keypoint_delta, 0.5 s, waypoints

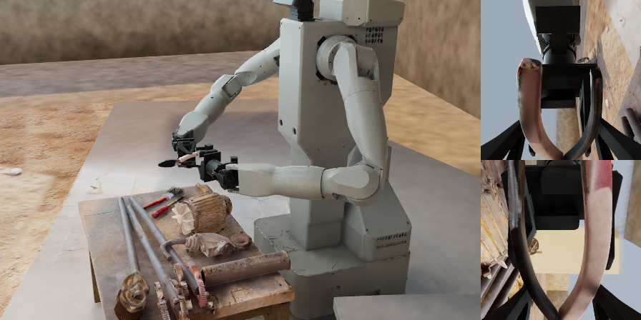R -184 670 1836, 25 2 -97, 1 -100 -1, 51. L -144 670 1838, -54 0 84, -2 100 -1, 58. Camera 889, 0 34 94, 100 0 0

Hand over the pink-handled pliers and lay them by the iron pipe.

R489497522503525502507486498 L506498485501469500498550501
